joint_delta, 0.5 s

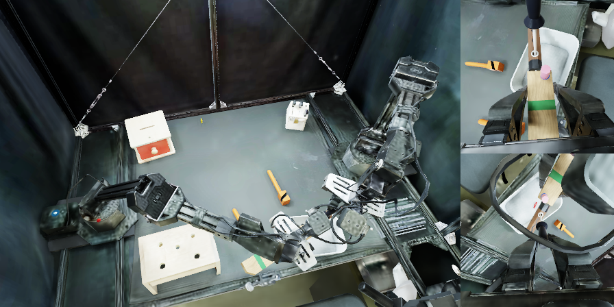R joints 48 -2 6 -14 82 0, -233 -192 210, 12 22 -97, 62 74 24, 14. L joints -35 49 -48 38 73 -57, -251 -106 116, 33 -56 -76, -93 -31 -17, 42. Camera -510 150 905, 60 -13 -79, -22 -97 -1

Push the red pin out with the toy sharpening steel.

R496504512499485503486 L500500500500500500483
